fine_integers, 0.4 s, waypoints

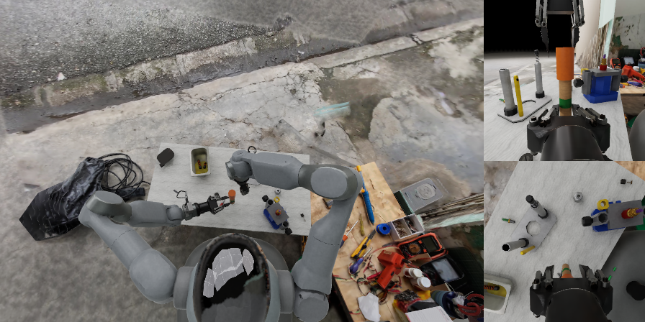R 403 10 416, -1 0 -100, -87 -49 1, 54. L 372 56 307, 40 -88 -23, -91 -42 1, 25. Camera 61 -6 1553, 39 2 -92, 8 -100 1
40278,1046,41592,27083,-15793,-172,5372,37232,5579,30722,17274,-11002,13521,2532

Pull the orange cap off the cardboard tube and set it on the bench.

38868,3538,42592,26840,-16264,-42,5404,37448,5397,29522,17215,-10927,13636,0
